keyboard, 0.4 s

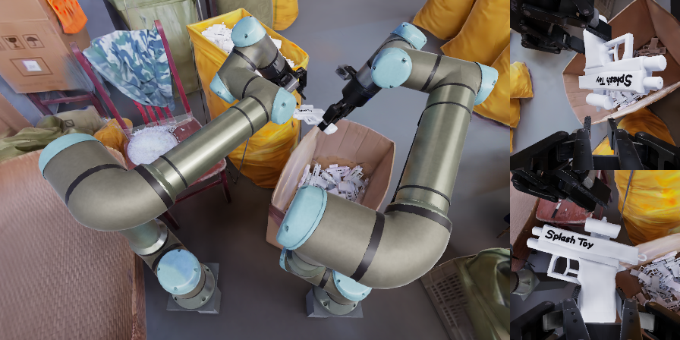R 217 613 593, -44 90 -2, 70 36 62, 47. L 133 588 689, 52 83 20, -73 56 -40, 24. Camera 1419, -1 82 57, 100 2 0

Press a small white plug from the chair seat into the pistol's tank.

R> x40 L> a9 r7
